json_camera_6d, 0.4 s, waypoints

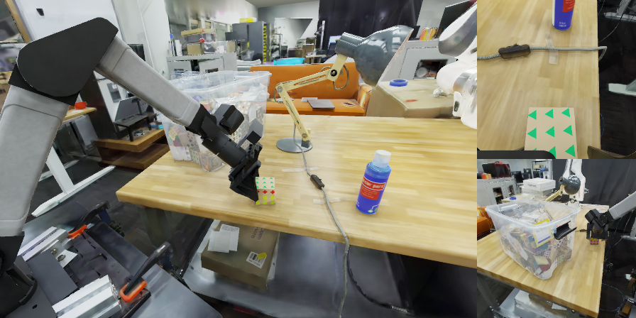R 46 85 572, 78 60 18, -14 44 -89, 74. Camera 391, -6 -87 -48
{"arm": {"position": [0.046, 0.085, 0.572], "rotation": [0.611, -0.665, -0.429, -0.140, 0.442, -0.886], "gripper": 0.074}}

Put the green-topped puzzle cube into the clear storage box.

{"arm": {"position": [0.064, 0.078, 0.573], "rotation": [0.605, -0.667, -0.435, -0.122, 0.462, -0.879], "gripper": 0.074}}
